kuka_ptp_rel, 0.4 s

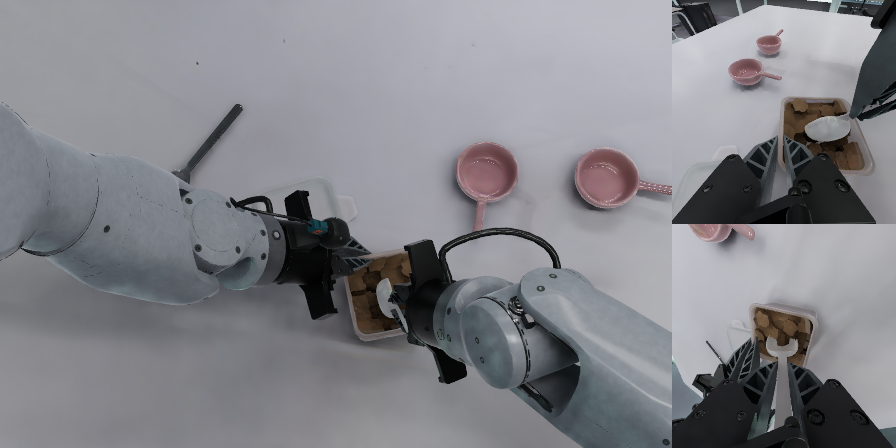R joints -43 -24 13 -121 175 -21 -44, 335 -108 94, 22 40 -89, -86 -35 -37, 9. L joints 170 88 -109 -92 -110 -25 -1, 396 -67 48, 24 -67 -70, -94 -33 0, 6. Camera 127 -64 978, 32 3 -95, 10 -99 0

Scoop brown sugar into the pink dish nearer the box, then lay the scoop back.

R: PTP_REL {A1 -2.55, A2 3.21, A3 0.22, A4 -2.08, A5 -17.81, A6 13.98, A7 -1.17}
R: GRIP(0.0)
L: PTP_REL {A1 0.01, A2 0.07, A3 -0.04, A4 0.03, A5 -0.05, A6 0.03, A7 0.02}
L: GRIP(0.0)
